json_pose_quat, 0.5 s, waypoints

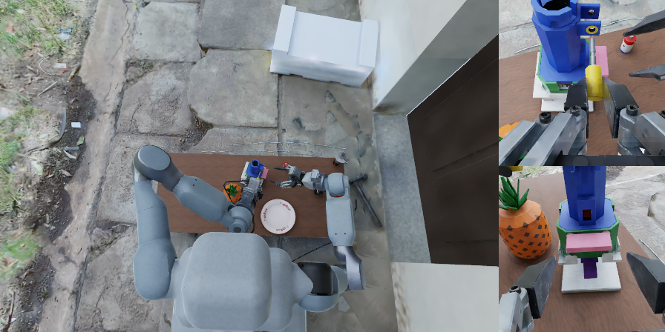R 433 -137 300, 25 85 -47, 96 -28 -1, 64. L 383 -59 361, 68 -22 -70, -28 -96 2, 13. Camera 70 -38 1529, 31 1 -95, 3 -100 0
{"right": {"position": [0.433, -0.137, 0.300], "rotation": [0.313, -0.688, -0.510, -0.412], "gripper": 0.064}, "left": {"position": [0.383, -0.059, 0.361], "rotation": [0.065, 0.913, -0.128, 0.381], "gripper": 0.013}}

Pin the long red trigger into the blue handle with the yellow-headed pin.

{"right": {"position": [0.430, -0.145, 0.304], "rotation": [0.312, -0.688, -0.511, -0.410], "gripper": 0.066}, "left": {"position": [0.383, -0.058, 0.361], "rotation": [0.065, 0.913, -0.128, 0.382], "gripper": 0.000}}
